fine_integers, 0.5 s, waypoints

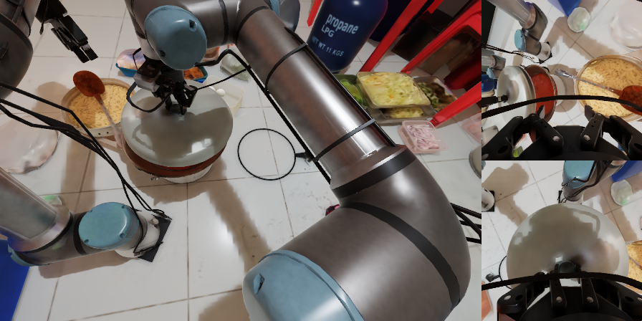R 339 257 330, 0 0 -100, 0 100 0, 39. L 411 577 331, -16 -50 -85, 26 81 -53, 88. Camera 2 14 773, 47 3 -88, 29 -95 12
33875,25716,33045,-43,-31405,55,3913,41138,57737,33091,-4522,-29060,8306,8760

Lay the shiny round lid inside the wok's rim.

34541,28534,26012,-37,-31417,34,0,41141,57737,33064,-4523,-29060,8306,8734
